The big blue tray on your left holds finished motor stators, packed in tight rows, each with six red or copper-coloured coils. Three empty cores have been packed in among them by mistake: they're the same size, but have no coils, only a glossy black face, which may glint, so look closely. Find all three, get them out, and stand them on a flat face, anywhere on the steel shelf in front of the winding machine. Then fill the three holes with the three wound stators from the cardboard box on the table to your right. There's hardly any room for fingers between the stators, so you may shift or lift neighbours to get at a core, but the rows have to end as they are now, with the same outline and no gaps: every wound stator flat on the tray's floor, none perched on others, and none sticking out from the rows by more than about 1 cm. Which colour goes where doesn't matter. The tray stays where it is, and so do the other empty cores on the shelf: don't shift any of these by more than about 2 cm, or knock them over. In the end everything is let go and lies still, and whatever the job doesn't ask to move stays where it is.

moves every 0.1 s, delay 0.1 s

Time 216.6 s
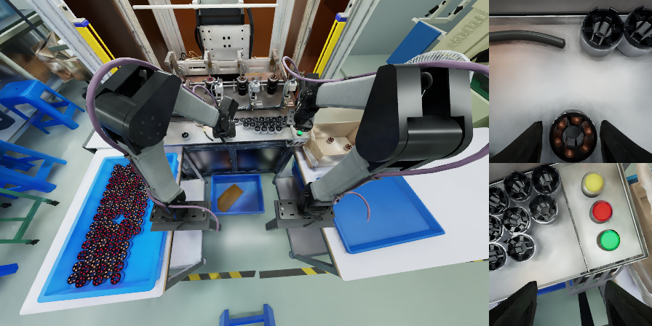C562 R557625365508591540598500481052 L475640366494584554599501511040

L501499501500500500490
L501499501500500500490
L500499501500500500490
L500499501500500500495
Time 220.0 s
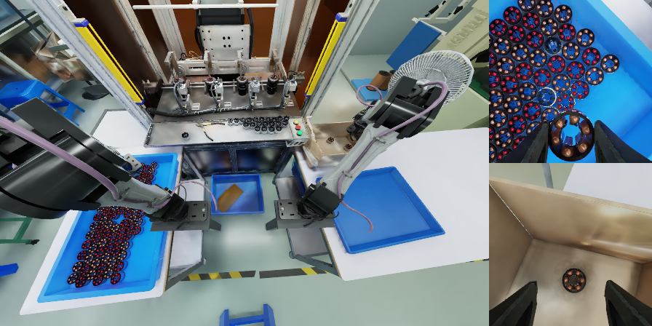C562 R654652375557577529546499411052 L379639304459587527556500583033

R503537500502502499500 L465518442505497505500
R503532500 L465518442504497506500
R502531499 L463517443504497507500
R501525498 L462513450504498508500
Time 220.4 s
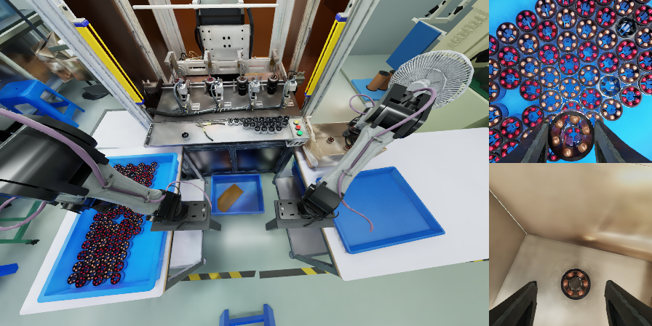C562 R654660376558576530546499411052 L370649280458588521542498591033

R500521498 L459508457504499510500
R500516498 L468510474503502510500
R500515498 L477515487503504509500
R499516497 L487517500503505508500
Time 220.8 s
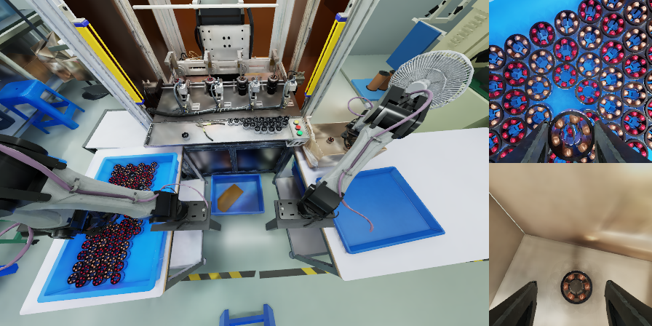C562 R655662376559575530546500411052 L362656263455587518534498594033

R499516497 L490515504503505507500
R499515497 L490508504503504508500
R500508498 L490505504503504508500
L492500504503504507500
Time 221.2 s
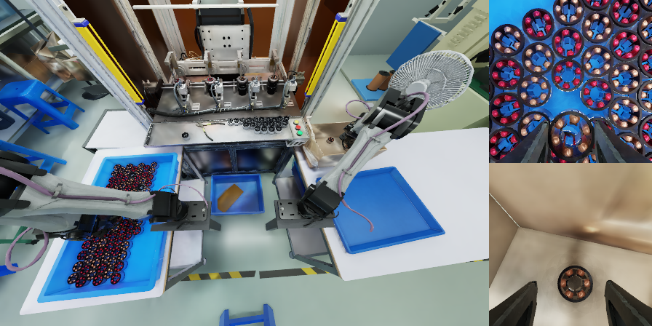C562 R654666375558576529546500411052 L361664263455587519536498593033

R502497502 L494497504503503506500
R502497501 L494494504503503506500
R502497501 L495494504503503505500
R501497501 L497495504503503504500
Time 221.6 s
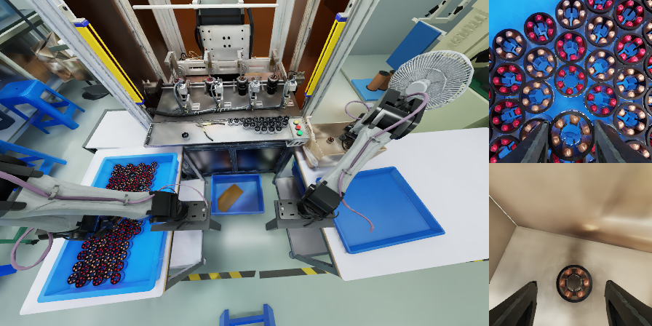C562 R654666375558576529545500411052 L360664263453586519536500593033

R501498501 L498496505503503504500
R501498501 L499496504503502503500
R501498501 L501498504502502502500
R501498501 L503499502
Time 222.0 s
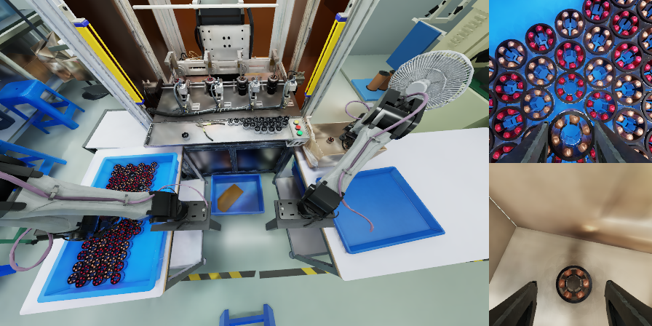C562 R654666375558576529545500411052 L358663263450584521538499593033

L502500501
hold
hold
hold
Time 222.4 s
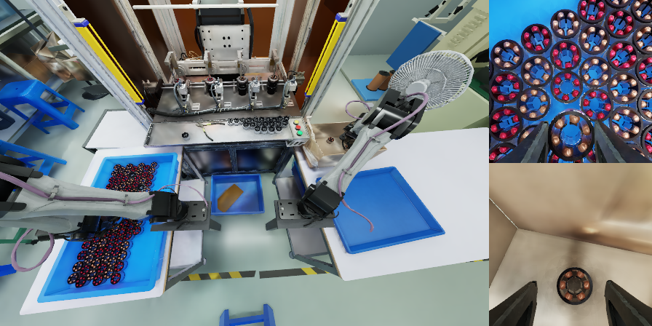C562 R655666375558576529545500411052 L359663264450584523539498592033

L500502499
L500505499
L500507499
L501509499
L501509499
L500508499
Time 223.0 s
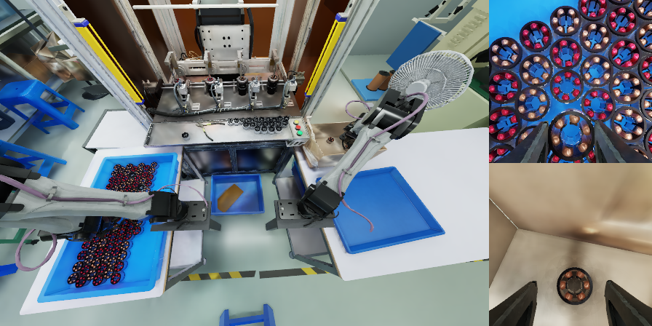C562 R655666375558576529545500411052 L359665264450584523539498592033

L499509499
L498510500
L498508500
L496507499
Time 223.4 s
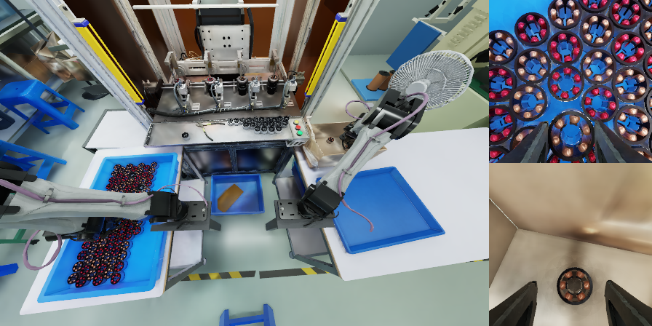C562 R655666375558576529545500411052 L360668264451584523539498592033

L495507499
L496507499
L496508499
L495508499
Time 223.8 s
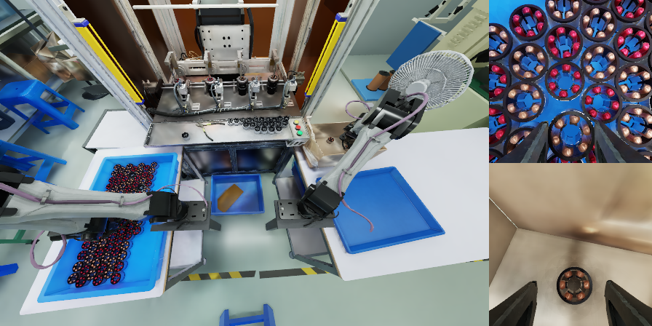C562 R654666375558576529545500411052 L360670264451584523539498592033

L495506499
L495504499
L495501499
L495501499
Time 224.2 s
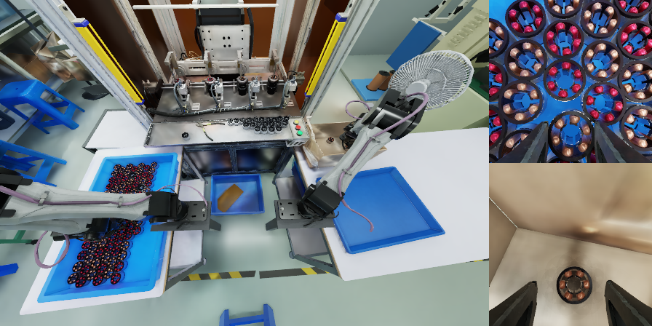C562 R654666375558576529545500411052 L360671264451584523539498592033

L496501499
L496501499
L497501500
hold
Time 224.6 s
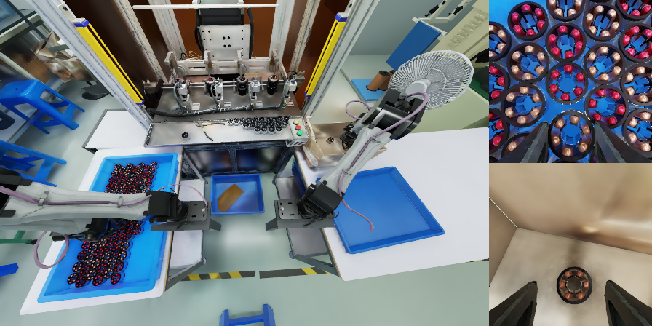C562 R654666375558576529545500411052 L359672264450584523539498592033

hold
hold
L500500500500500500514
hold
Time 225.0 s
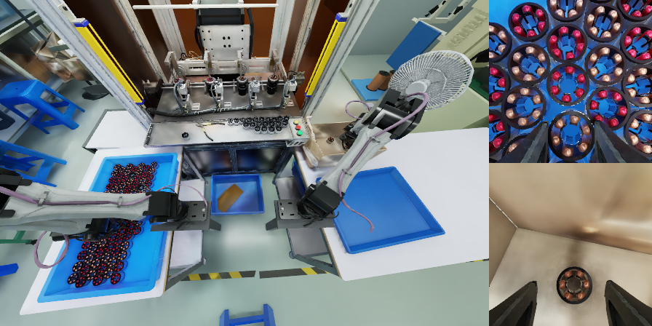C562 R654666375558576529545500411052 L359672264450584523539498592036

L500500500500500500496
L501501500500500499490
L502501500500500499493
hold
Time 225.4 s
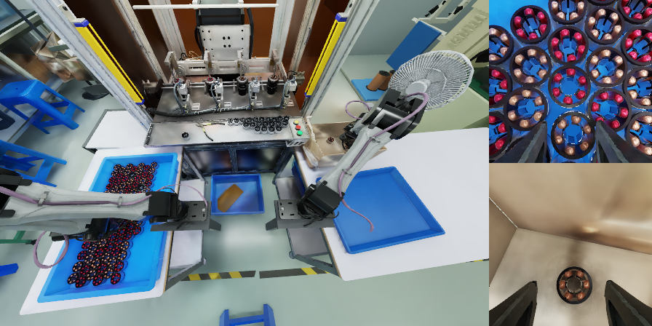C562 R654666375558576529545500411052 L358671264449583522539499592036

L502501500
L502501500
L502501500
L502501500
L502497500
L501492500
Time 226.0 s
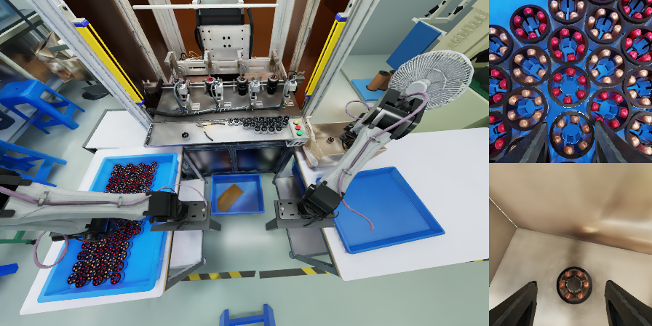C562 R654666375558576529545500411052 L358672264450584523539498592034

L501481501
L499469502
L502467512
L508474521
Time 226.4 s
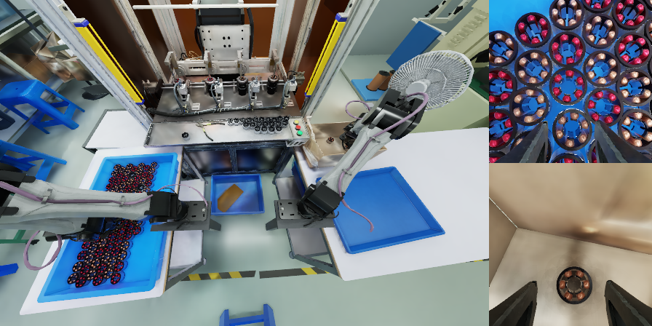C562 R654666375558576529545500411052 L358666264450583523539499592034

L519489540
L523498550500498497500
L522498557500496499500
L516493558500493502500
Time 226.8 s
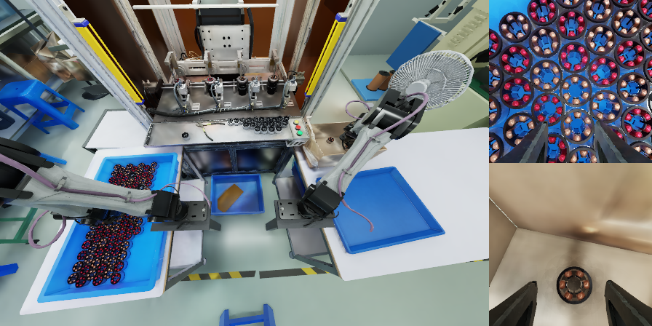C562 R654666375558576529545500411052 L365664279455585526544497590034

L507490549500491505500
L501489540500490507500
L496496524500489506500
L495502512500489505500
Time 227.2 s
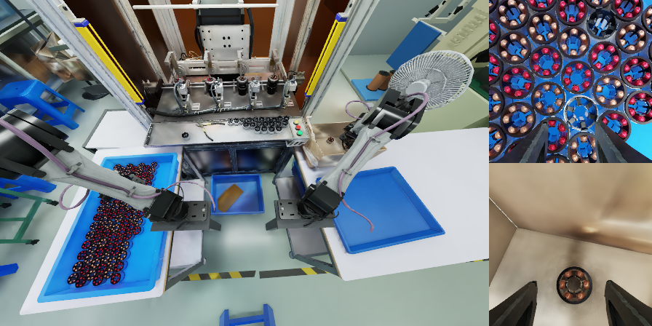C562 R654666375558576529545500411052 L371664298456586526547497588034

L494508503500491504500
L494511500500493504500
L492505500500495505500
L490498501501496505500
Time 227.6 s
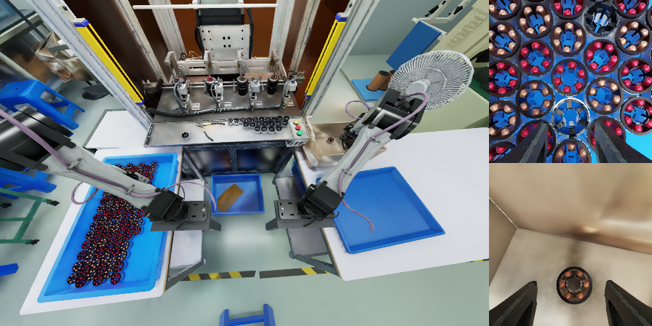C562 R654666375558576529545500411052 L372668300455586523541498591034

L489493501501497506500
L491493501501497505500
L492494500500498504500
L493495500500498504500
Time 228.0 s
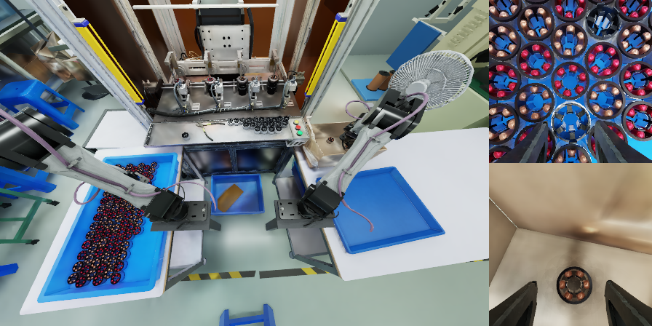C562 R654666375558576529545500411052 L371668300453585523540498592034

L494496500500498503500
L495496500
L498498500
L499498500
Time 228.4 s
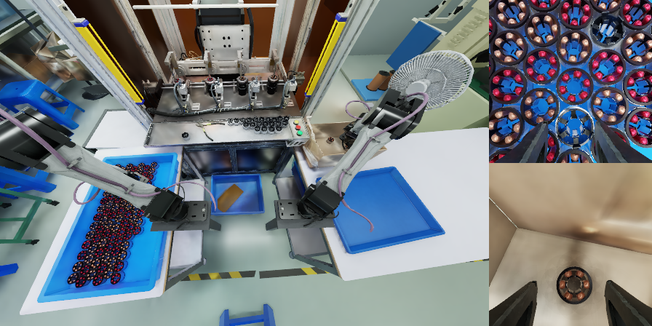C562 R654666375558576529545500411052 L369668300451584522538499592034

hold
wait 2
R501505500500500500495 L501502502
R503510500500500500495 L501505504
R504514500500500500495 L501507503
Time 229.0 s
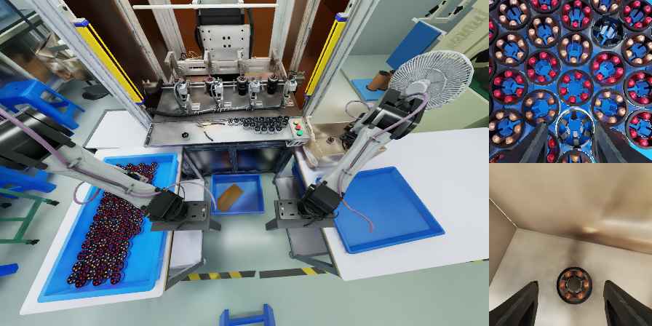C562 R655666375558576529545500411049 L369667300450584522538499592034

R504519499 L502510501
R501525497 L502511499
R498530495 L502510499
R496529495 L501509500
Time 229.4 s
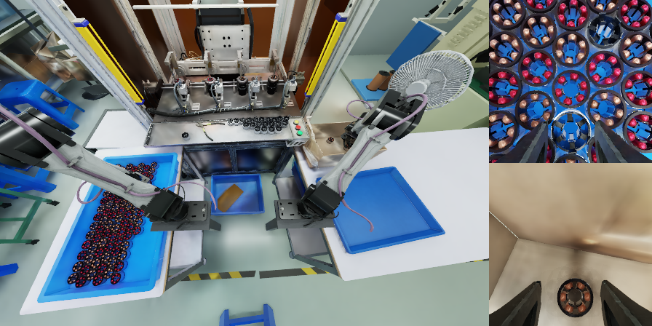C562 R657666376559575530544501410045 L369669301450584522539499592034

R497527497 L501509500
R498523498 L502509499
R498522499 L502509499
R497520498 L502508499
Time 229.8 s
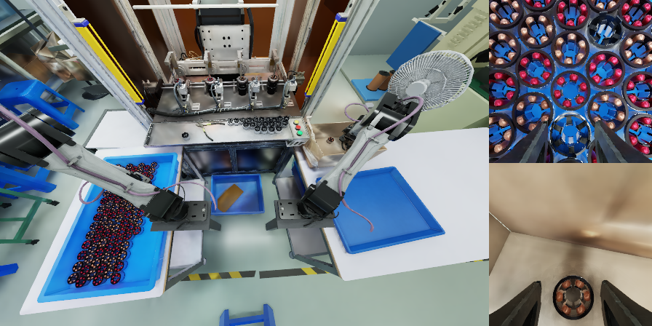C562 R657669376559575529544501410045 L369670301449583522539499592034

R497519497 L502507498
R497518497 L502506498
R496517497 L503506498
R496517497 L503506498
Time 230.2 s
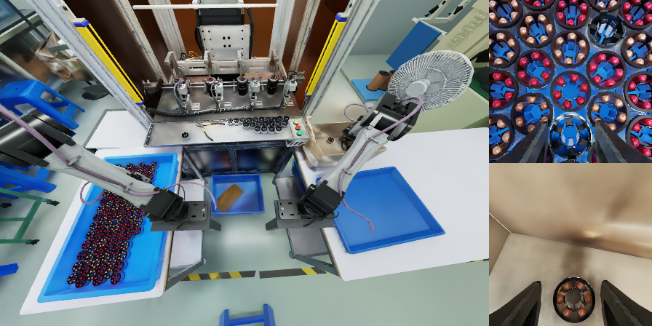C562 R657670376559575530544501410045 L369671301449583522538499592034

R496516496 L502504499
R497510497
R499503500
hold
